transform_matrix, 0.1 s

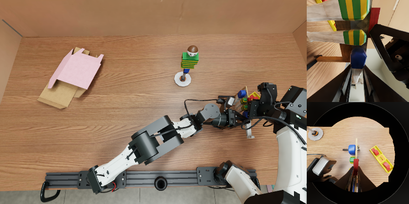R 272 -371 145, 57 -4 -82, -5 -100 1, 11. L 207 -347 115, -12 -99 0, 0 0 100, 25. Camera 55 32 784, 35 -1 -94, -3 -100 0
right matrix: 0.818 -0.052 0.572 0.272 -0.034 -0.999 -0.042 -0.371 0.574 0.015 -0.819 0.145; gripper: 0.011
left matrix: 0.992 0.003 -0.124 0.207 -0.124 -0.002 -0.992 -0.347 -0.003 1.000 -0.002 0.115; gripper: 0.025

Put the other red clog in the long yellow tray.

right matrix: 0.821 -0.046 0.569 0.271 -0.036 -0.999 -0.029 -0.368 0.570 0.004 -0.822 0.144; gripper: 0.000
left matrix: 0.991 -0.060 -0.122 0.206 -0.122 -0.001 -0.992 -0.349 0.060 0.998 -0.008 0.112; gripper: 0.015
